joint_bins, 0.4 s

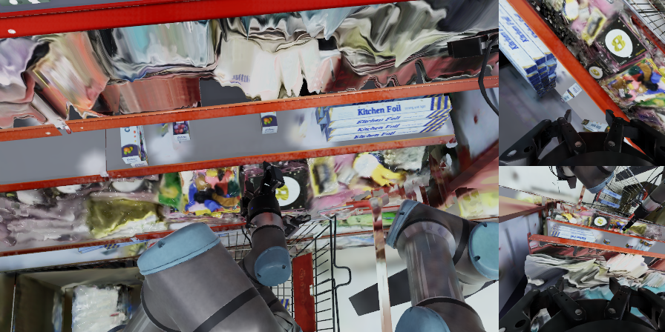R joints 42 -132 94 -76 -68 -34, 321 -391 543, 53 -2 -85, 14 99 7, 87. L joints 11 -58 137 -211 -42 -89, 417 -41 79, 81 -30 -50, -14 74 -66, 70. Camera 58 162 1226, 32 -16 -94, -45 -89 0

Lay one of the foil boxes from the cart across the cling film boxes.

128 128 128 128 128 128 254 127 127 130 128 128 132 204
